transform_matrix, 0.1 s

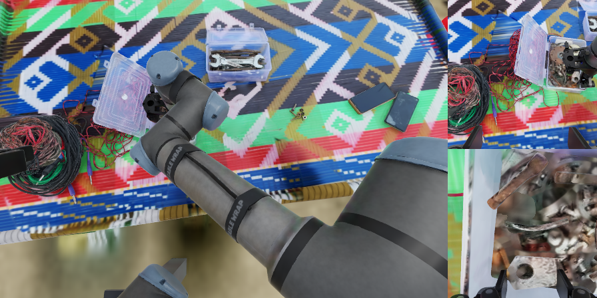R 580 154 32, 0 -4 -100, 100 5 -1, 53. L 372 373 423, 48 2 -88, 0 -100 -2, 88. Camera 277 49 743, 29 -1 -96, -1 -100 1
right matrix: -0.052 0.999 -0.005 0.580 0.998 0.051 -0.045 0.154 -0.045 -0.007 -0.999 0.032; gripper: 0.053
left matrix: 0.880 0.005 0.476 0.372 -0.008 -1.000 0.024 0.373 0.476 -0.025 -0.879 0.423; gripper: 0.088

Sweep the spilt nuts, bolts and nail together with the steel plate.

right matrix: -0.052 0.999 0.001 0.580 0.998 0.052 -0.045 0.154 -0.045 -0.001 -0.999 0.032; gripper: 0.063
